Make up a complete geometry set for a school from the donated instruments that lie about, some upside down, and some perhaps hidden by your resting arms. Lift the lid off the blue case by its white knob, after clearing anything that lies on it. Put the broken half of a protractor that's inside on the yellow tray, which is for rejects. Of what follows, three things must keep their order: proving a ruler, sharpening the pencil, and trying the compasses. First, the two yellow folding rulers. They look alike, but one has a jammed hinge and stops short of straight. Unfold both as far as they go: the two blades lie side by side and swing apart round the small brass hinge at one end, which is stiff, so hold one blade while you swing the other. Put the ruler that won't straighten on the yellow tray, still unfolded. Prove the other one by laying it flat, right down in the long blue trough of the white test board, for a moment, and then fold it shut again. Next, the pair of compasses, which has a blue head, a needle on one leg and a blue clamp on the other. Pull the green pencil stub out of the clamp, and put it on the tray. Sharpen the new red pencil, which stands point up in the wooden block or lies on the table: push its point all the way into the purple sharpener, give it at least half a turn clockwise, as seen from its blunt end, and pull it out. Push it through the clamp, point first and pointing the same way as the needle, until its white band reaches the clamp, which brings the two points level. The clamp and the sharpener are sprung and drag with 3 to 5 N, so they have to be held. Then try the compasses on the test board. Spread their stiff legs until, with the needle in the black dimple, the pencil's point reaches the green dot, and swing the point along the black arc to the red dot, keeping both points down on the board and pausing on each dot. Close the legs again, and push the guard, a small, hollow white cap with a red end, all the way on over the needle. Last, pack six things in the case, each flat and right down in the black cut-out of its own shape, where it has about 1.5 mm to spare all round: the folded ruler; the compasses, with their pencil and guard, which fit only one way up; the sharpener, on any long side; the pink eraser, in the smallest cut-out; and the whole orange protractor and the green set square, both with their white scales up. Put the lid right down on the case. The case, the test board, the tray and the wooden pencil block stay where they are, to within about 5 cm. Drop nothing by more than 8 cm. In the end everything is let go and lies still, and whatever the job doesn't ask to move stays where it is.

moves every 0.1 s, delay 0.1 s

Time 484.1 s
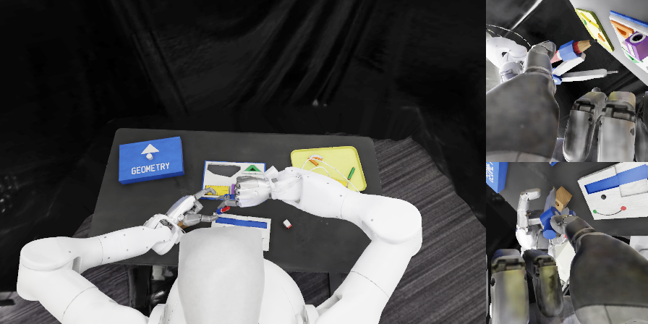C564 R490738331442576530581556518013e590672287 L473755326590543508488508599080e378688269

L507503500e502509500
L506503500501499499500e501510498
L503504500
L504501501500500500491
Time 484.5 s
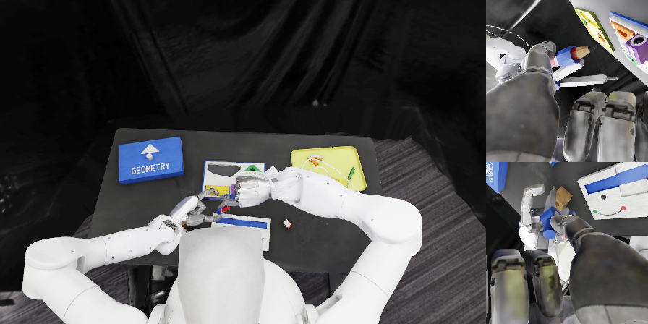C564 R490738331442576530581556518013e590672287 L475756326590543509487508599080e379691270

L504500502500500500491
L503500501
L501500502502501500500
L500501504505503500500
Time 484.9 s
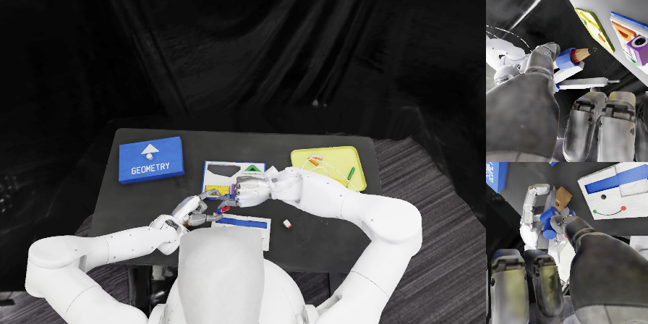C564 R490738331442576530581556518013e590672287 L476757327590543509487507599070e380691271

L500501503505504500492e500507497
L500500503504503500492e499507496
L498501503503501500500
L499500502503502500500
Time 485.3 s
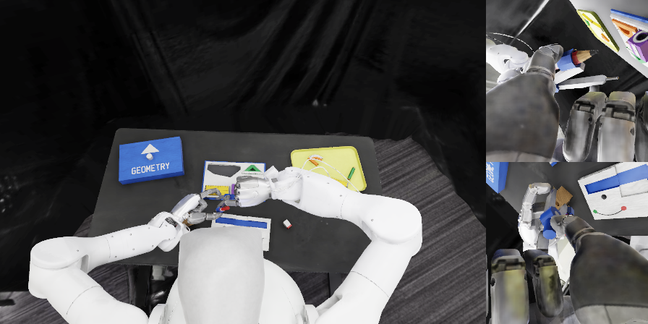C564 R490738331442576530581556518013e590672287 L476757328590543507492501600062e380693270

L500500503505503500500
L500500502504502500500
L500500502503502500492
L500500503504503500492e500507497
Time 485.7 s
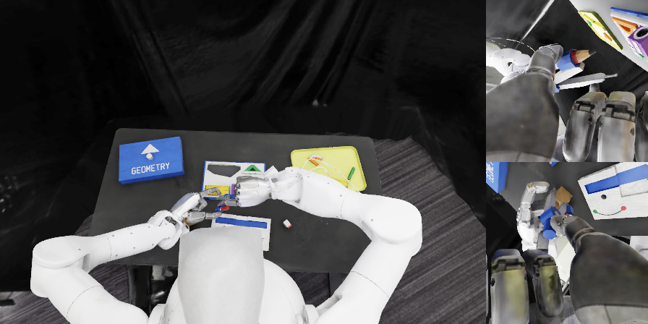C564 R490738331442576530581556518013e590672287 L476757329590543506495495600059e381694271

L500499503504502500500e499508495
L499500503504502500500
L500500503505503501500
L501500502503502500500
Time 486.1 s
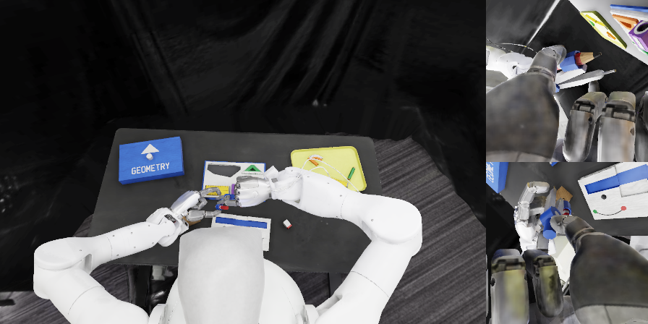C564 R490738331442576530581556518013e590672287 L476757330590543505499489599054e381696270

L501499502504503500489
L501499502507504500489
L500499501504502500485e500506496
L500499500501501500489e498505495
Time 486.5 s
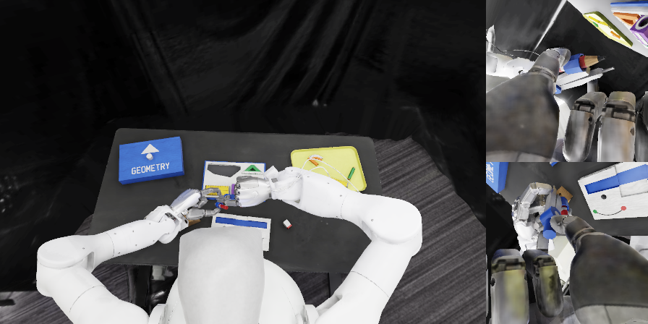C564 R490738331441576530581556518013e590672287 L476757331590543504504482598040e382697271

L500500500500500500495
L500500500500500500495
L500500500500500500495
L500500500500500500505
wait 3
R500500500500500500516
R500500500500500500516
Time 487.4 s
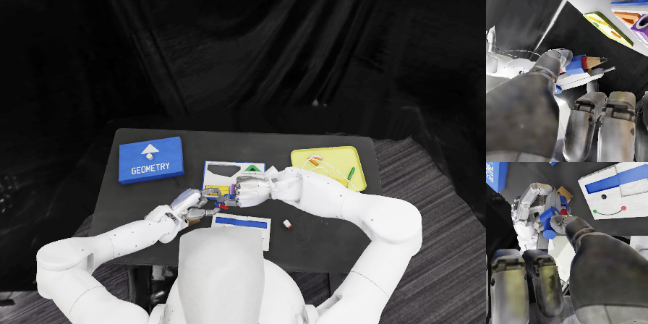C564 R490738331441576530581556518013e590672287 L476757331590543504504482598038e382698270

R500500500500500500510
hold
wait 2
R503496498
R506491496
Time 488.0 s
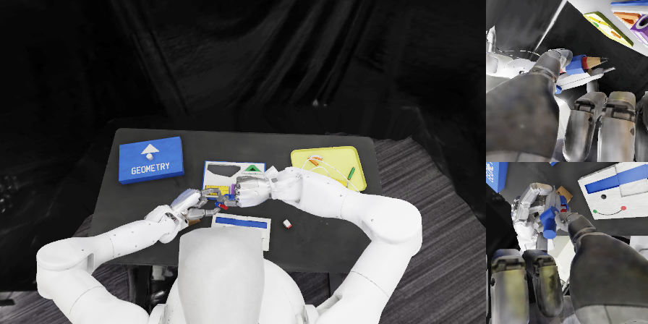C564 R490738330441576529581556518024e590671287 L476757331590543504504482598037e382698270

R508490497
R506492498
R505493497
R506493497 Le498506494
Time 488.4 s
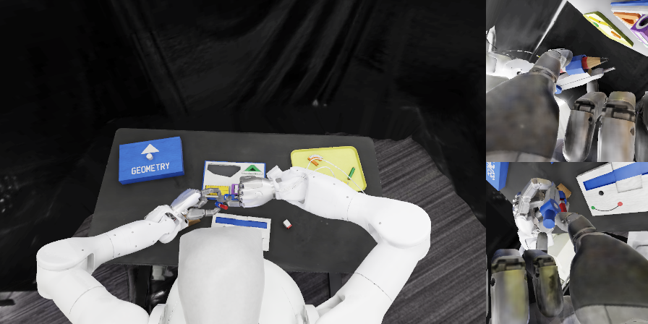C564 R493734329441576529581556519024e593670285 L476757331590543504504482598037e382698270

R506493498 Le498507493
R505493498e507502493
R504494498e506502494
R504495498
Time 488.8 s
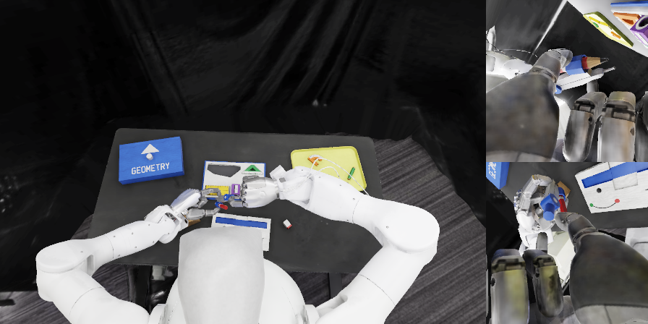C564 R495731328442576530581555519024e596669282 L476757331590543504504482598037e381700269

R504495498
R503495498
R503496498
R503497499 Le499506494
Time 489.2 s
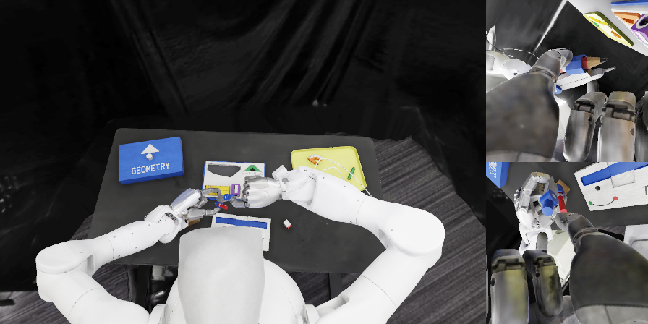C564 R496729327442576530581556519024e597668280 L476757331590543504504482598037e381700268

R502497499 Le498506494
R502496499
R502497499
R502497499
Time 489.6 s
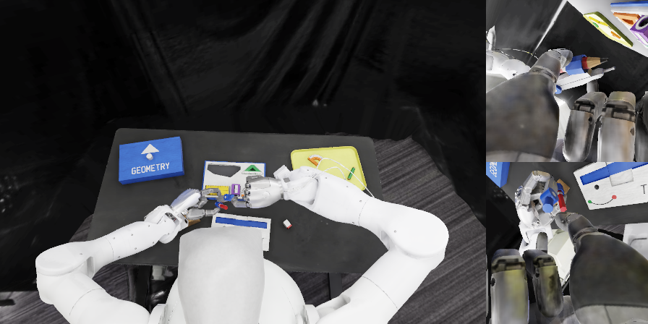C564 R498728327441576530581556519024e598667279 L476757331590543504504482598037e381701267

R502497499
R502498499
R502498499
R502497499 Le499505495
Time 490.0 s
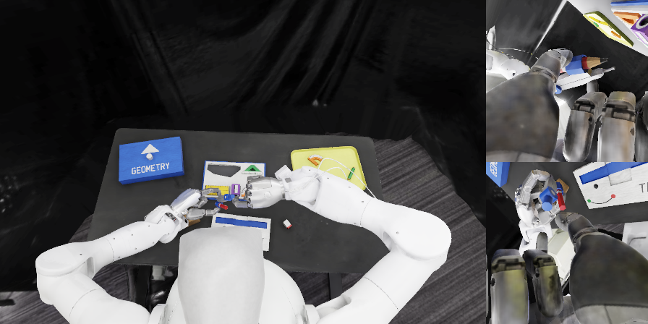C564 R498727326442576530581556519024e599667278 L476757331590543504504482598037e381701267

R502497499 Le499506494
R502497499
R501497499
R501498499
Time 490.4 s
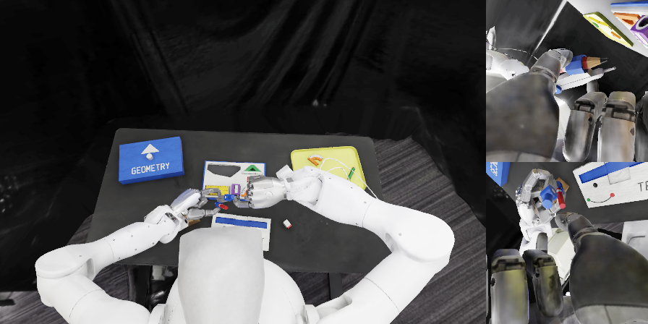C564 R499726326442576530581556519024e600667277 L476757331590543504504482598037e381703266

hold
hold
hold
hold
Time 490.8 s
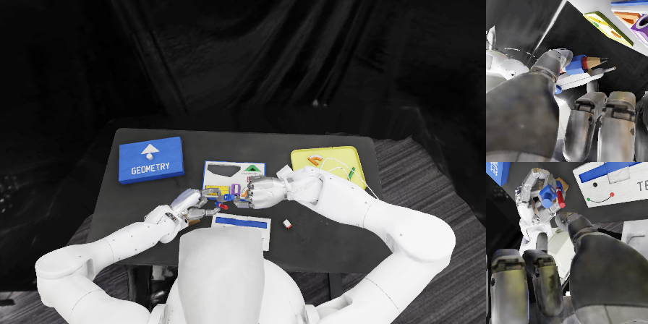C564 R499726326442576530581556518024e600666277 L476757331590543504504482598037e381703265

R500505498499499499500e498499502
R500519494497497496500e493497508
R502535488496494491500e486495515
R506549482494492486500e480492520
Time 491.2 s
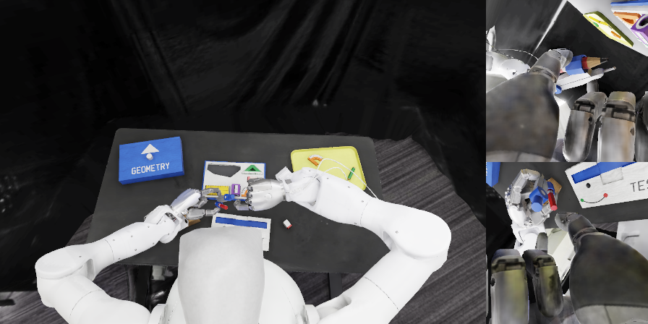C564 R500732324445579525583552519024e597665280 L476757331590543504504482598037e381703265

R515558479494490482500e473490524
R526561479494489478500e468488525
R538559482495489476500e465487524
R549551486497489475500e463486521
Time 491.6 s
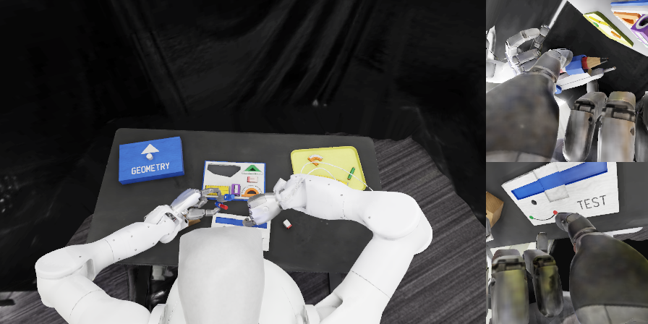C564 R510758315469594511592527529024e585661289 L476757331590543504504482598037e381703265

R556539492498489475500e464486517
R558527500499490476500e466487514
R553516504500491480500e470489510
R541507506501493485500e477492506
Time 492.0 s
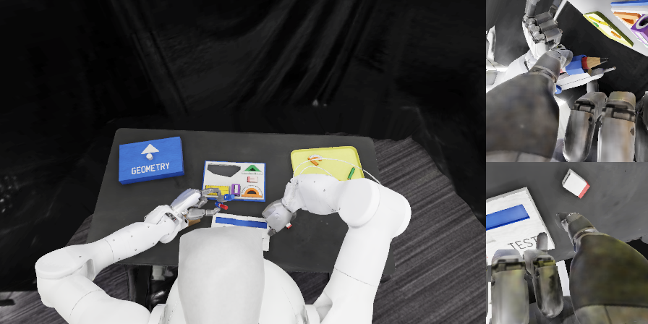C564 R534773314504600508590493543024e570655296 L476757331590543504504482598037e381703265

R524503505501496491500e487495503
R508501502500499497500e495498501
hold
hold
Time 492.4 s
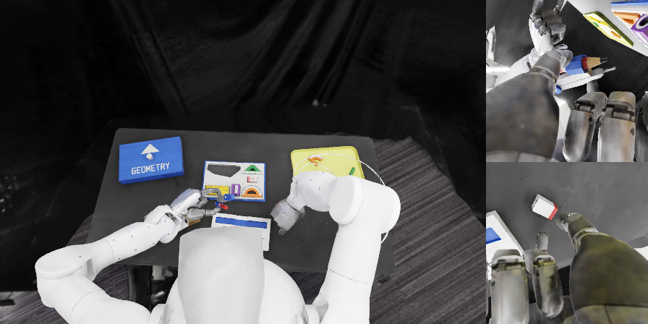C564 R543775315515599509587483547024e565654297 L476757331590543504504482598037e381703265

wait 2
R501504501500500500508
R502508501500500500508
R502509501
R501508501
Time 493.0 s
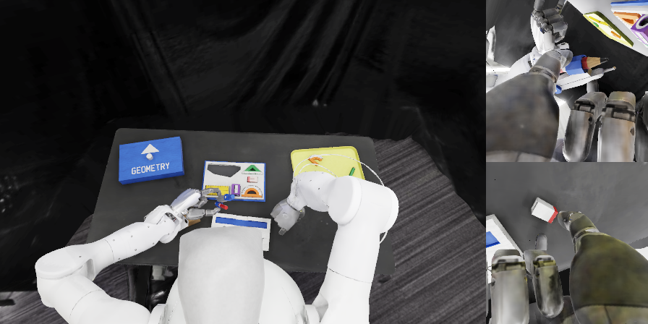C564 R544777316515598509587483547030e565655298 L476757331590543504504482598037e381703265

R501507501e494505503
R501506501e493504503
R501506501
R501506500
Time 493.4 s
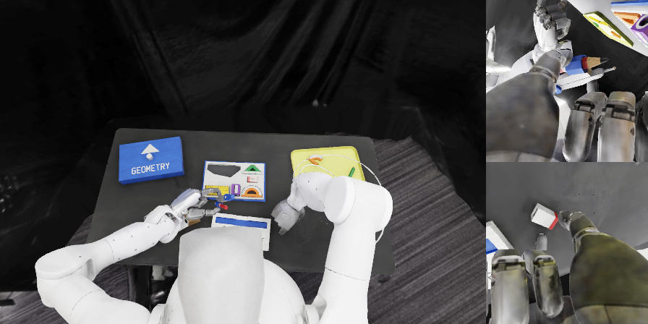C564 R544780316515599509587483547031e563658299 L476757331590543504504482598037e381703265

R500505500
R500504500
R500504500
R500504500
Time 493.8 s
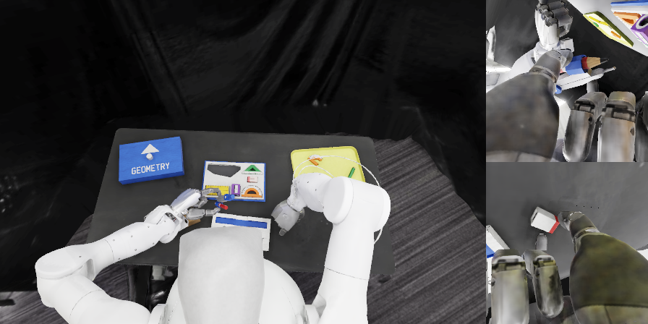C564 R545782316515599509587483547031e563659299 L476757331590543504504482598037e381703265

R500503500
R500503500
R499504500
R499504500
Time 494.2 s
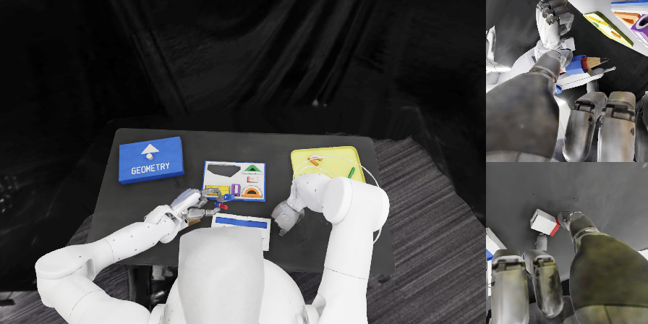C564 R545783316515599509587483547031e563661299 L476757331590543504504482598037e381703265

R500503500
R501503500500500500489
R501503500500500500489
R500503499
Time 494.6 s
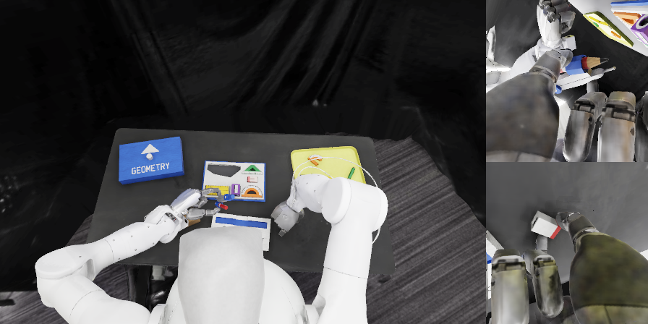C564 R545784316515599509587483547024e563662300 L476757331590543504504482598037e381703265

R500503499
R500503499
R500502500500500500488
R500501500500500500488
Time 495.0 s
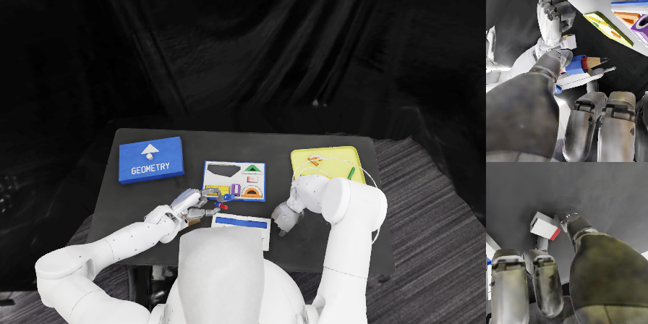C564 R545785316514599509587483547020e563663300 L476757331590543504504482598037e381703265

R501500500501500500492
R501500501501500500492
R500501501500500499492
hold
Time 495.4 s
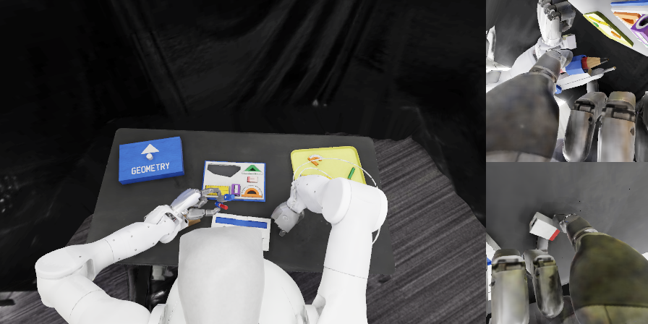C564 R545785316514599509586483547019e563663300 L476757331590543504504482598037e381703265

hold
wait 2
R500494499 L502497500506504503500
R500488499 L505494499513509506500
R499486502500502501490 L504494499511508505500
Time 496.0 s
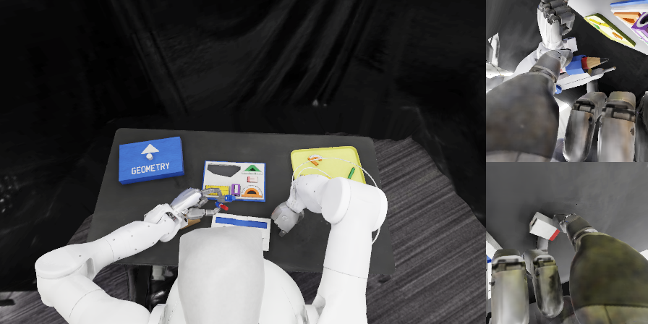C564 R545784316515598509586483547019e563661299 L477756331589546503509476597037e381702266

R497487503500504502490 L503495500507505503500
R497487503500504502490 L502496499506504503500
R497487503500504501490 L502497499505504503500
R497488502500504501490 L502497500505503502500
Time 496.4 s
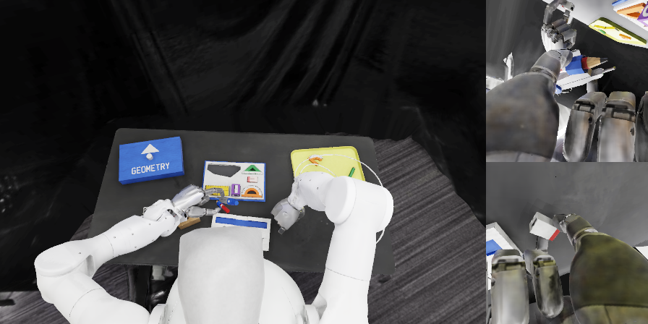C564 R544778317514599508589484542019e564657298 L478754330586551501519466592037e381701268

R495490505500507502490 L503496500507505503500
R492492507500511503490 L504495499510507504500
R492494507500511503490 L504495499509507504500
R492494507499511503490 L505494501509506504500
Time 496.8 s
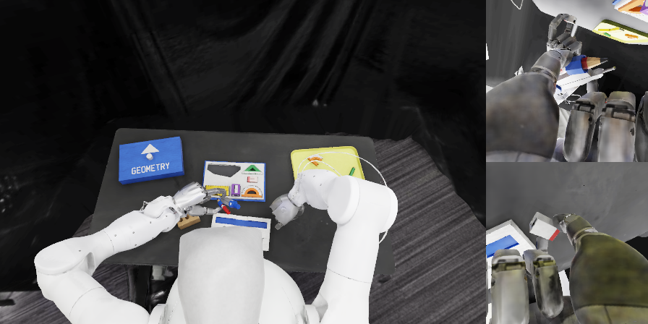C564 R541774319511599506594488531019e564654297 L479753330583556500529457586037e382700269

R492493508499512504490 L505494501511506504500e502500502
R493494507500511503490 L504494501510506504500e502501502
R492494507500511503490 L505495501509506504500
R491493508500512504490e513500495 L506493503511506503500
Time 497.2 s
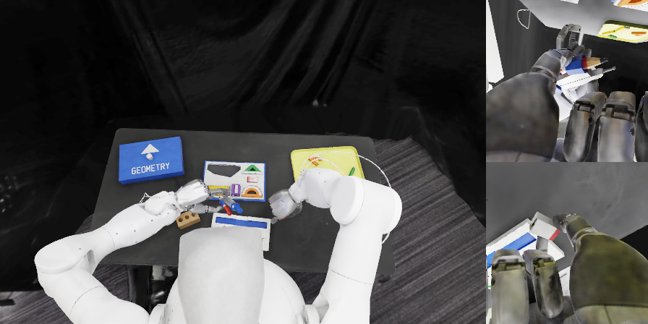C564 R537772322507600502599493513019e566654297 L481751330579562502540447575037e383699271

R492494507500510503490e514501495 L506493502510506503500
R492494507499511503490 L506493503510506503500
R491493508499512503490 L506493504511506503500
R493494507500511503490 L506493503510505502500
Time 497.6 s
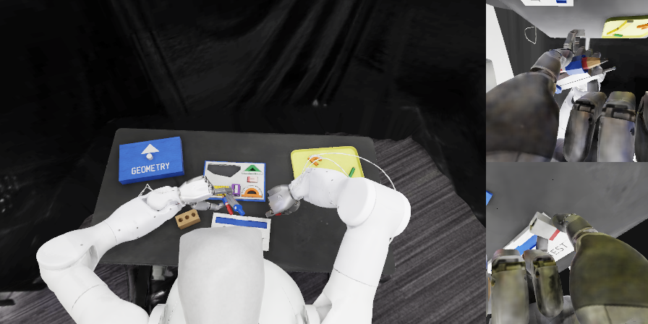C564 R533769325503600500600497496019e570654295 L484748332576565505549439562037e384697273

R493494507500511503490 L507493504511505502500
R492493508499512503490 L508492505512506502500
R492494507499511503490 L507493504510505502500
R493494507499511504490 L507493504511505503500e506490510
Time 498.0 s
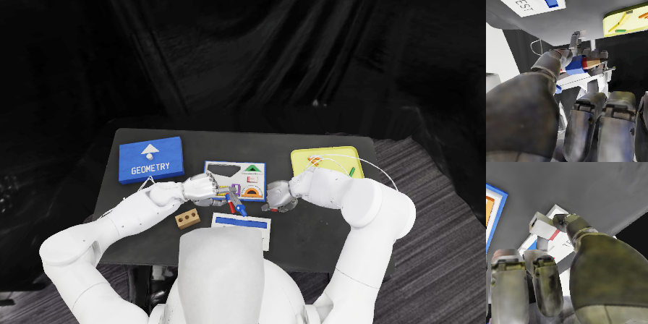C564 R530767328498600499598501478019e572653294 L487745334573567509556432547037e386696277

R493492509498513504490 L507493506512506503500e508488512
R494493507499511503490 L506493506510505502500
R494494507499511503490 L507495504510506503500
R494493509497513504490 L508495505512507504500
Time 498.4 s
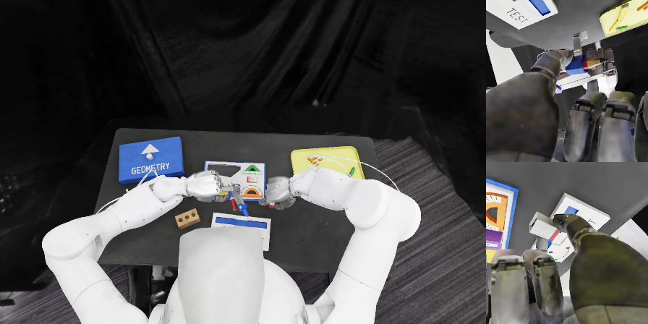C564 R527764331492600497592506461019e575653293 L489742336571569515563429531037e389693280

R495494507498510503490 L507495505510505503500
R495494506498510503490 L507497505510506503500
R494492509497513504490 L508497506512507504500
R496494507498510503490 L506497504509505504500e509488510
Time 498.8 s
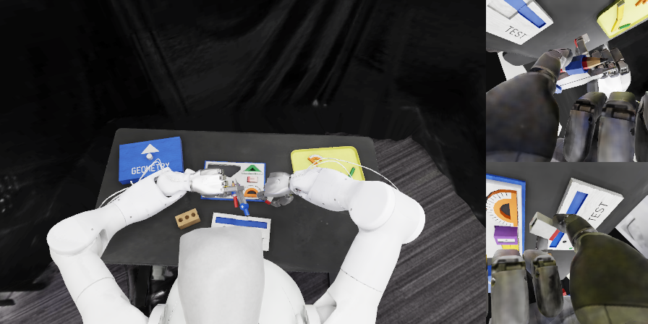C564 R524761334486599494583508445019e577653292 L492741338568570520570429513037e392691284

R496494507498510503490 L506499505509505504500e510486511
R495492509496513504490 L509499508512507506500
R497494506497509503490 L507499505508505504500
R497494506498510503490 L506500505508506504500
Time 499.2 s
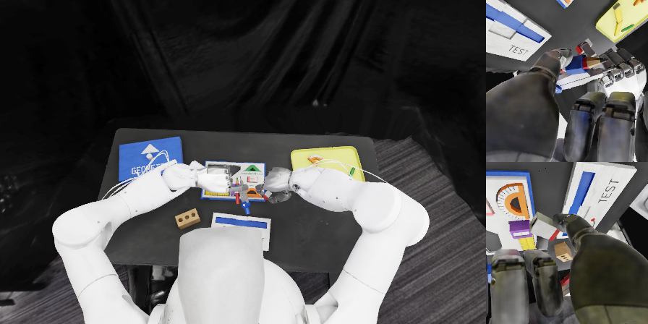C564 R522758337480598491573509432019e579653291 L495740341564572524575434496037e396686288

R496492509496514504490 L508501507512508507500
R498494506497509503490 L507500504509505505500
R498494506497509503490e509504495 L507500505509505504500e513484509
R496492509495514505490e510504495 L508501508512507506500e518479512
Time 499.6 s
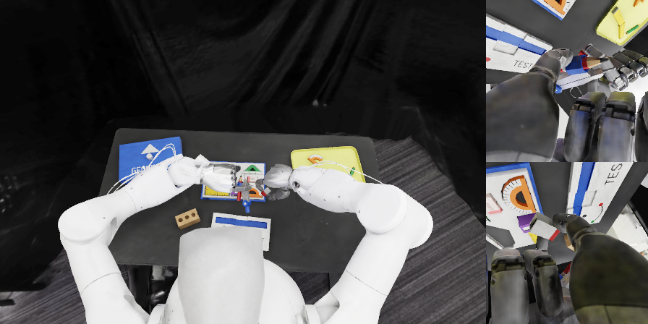C564 R520756340474596490560508421018e581653290 L498741343561574529579442481037e400684291

R498495506497509503490 L506499505508505504500
R498494506497508503490 L503500501
R497491509495513505490
R499495506497509503490 Le504490502
